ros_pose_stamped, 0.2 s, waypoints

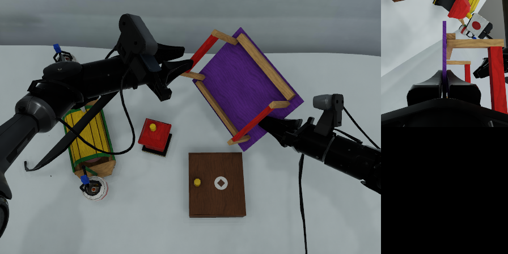R 415 -120 186, 49 80 -35, -37 56 74, 5. L 509 53 250, 48 -82 -31, 85 52 -8, 27. Camera 163 18 791, 36 2 -93, 6 -100 0
right_pose: {position: {x: 0.4149, y: -0.1205, z: 0.1856}, orientation: {x: -0.042, y: 0.821, z: 0.469, w: 0.323}}
right_gripper: {position: 0.0050}
left_pose: {position: {x: 0.5086, y: 0.0526, z: 0.2501}, orientation: {x: 0.371, y: 0.718, z: -0.316, w: 0.497}}
left_gripper: {position: 0.0267}

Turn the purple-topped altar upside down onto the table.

right_pose: {position: {x: 0.4150, y: -0.1206, z: 0.1855}, orientation: {x: -0.042, y: 0.821, z: 0.469, w: 0.323}}
right_gripper: {position: 0.0000}
left_pose: {position: {x: 0.5144, y: 0.0475, z: 0.2461}, orientation: {x: 0.370, y: 0.719, z: -0.315, w: 0.497}}
left_gripper: {position: 0.0279}
